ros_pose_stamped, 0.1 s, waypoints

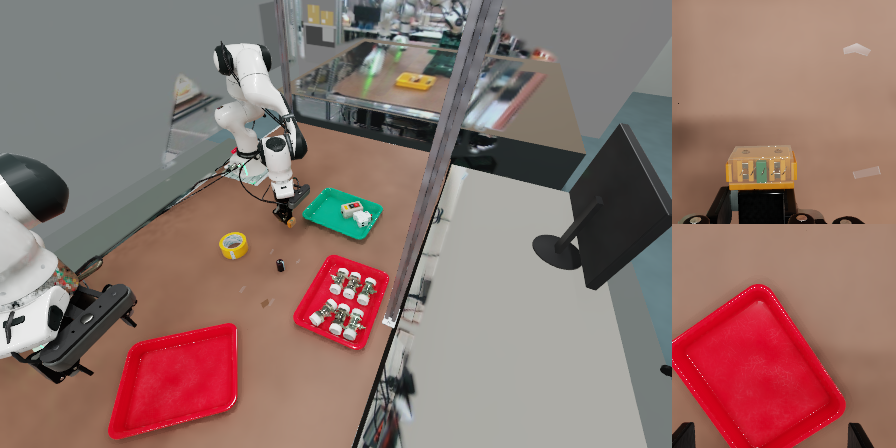R 548 -531 426, 3 1 -100, 7 -100 -1, 89. L 463 166 125, 2 1 -100, -6 -100 -1, 35. Camera 1007 -563 968, -29 65 -70, 91 42 2
right_pose: {position: {x: 0.5483, y: -0.5310, z: 0.4260}, orientation: {x: -0.999, y: -0.035, z: -0.014, w: 0.004}}
right_gripper: {position: 0.0888}
left_pose: {position: {x: 0.4631, y: 0.1656, z: 0.1252}, orientation: {x: -0.999, y: 0.031, z: -0.010, w: 0.006}}
left_gripper: {position: 0.0348}

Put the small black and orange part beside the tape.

left_pose: {position: {x: 0.4486, y: 0.1328, z: 0.1244}, orientation: {x: -1.000, y: -0.004, z: 0.003, w: 0.001}}
left_gripper: {position: 0.0004}
